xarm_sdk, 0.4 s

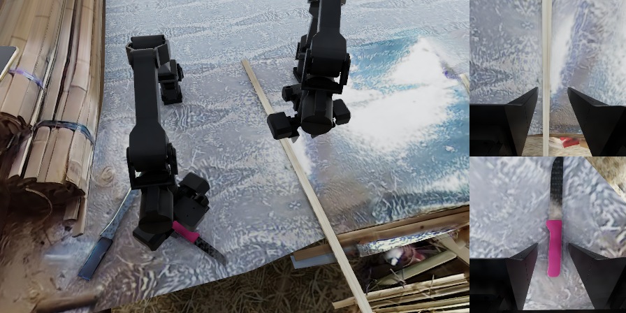R 474 -262 21, 11 12 -99, 66 -75 -2, 49. L 350 72 104, -11 3 -99, -3 100 3, 48. Camera 824 -221 690, -61 15 -78, 24 97 0
right.set_servo_cartesian([473.8, -262.3, 20.6, -178.9, -9.0, 41.0])
right.set_gripper_position(487)
left.set_servo_cartesian([350.1, 71.8, 104.3, 178.0, -6.1, -178.0])
left.set_gripper_position(475)

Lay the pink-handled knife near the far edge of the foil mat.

right.set_servo_cartesian([455.9, -260.2, 85.9, -179.0, -9.2, 41.0])
right.set_gripper_position(477)
left.set_servo_cartesian([350.0, 71.6, 104.3, 178.1, -6.1, -178.0])
left.set_gripper_position(482)
